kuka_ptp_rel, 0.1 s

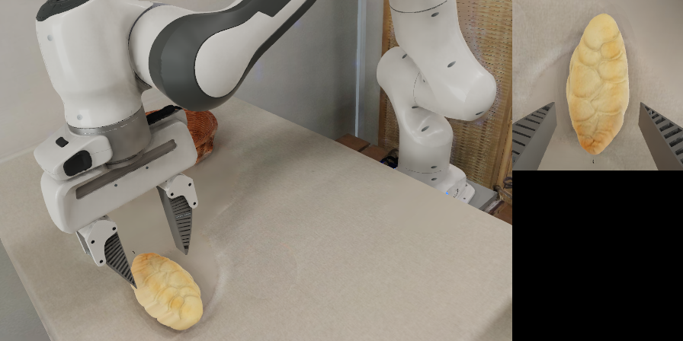R joints -4 17 4 -89 0 107 -49, 653 -10 79, -1 0 -100, 100 8 -1, 85. Camera 800 498 553, -47 -69 -56, -78 62 -11

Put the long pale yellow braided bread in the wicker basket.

PTP_REL {A1 0.01, A2 0.29, A3 0.00, A4 -1.14, A5 -0.02, A6 1.43, A7 0.02}
GRIP(85.2)
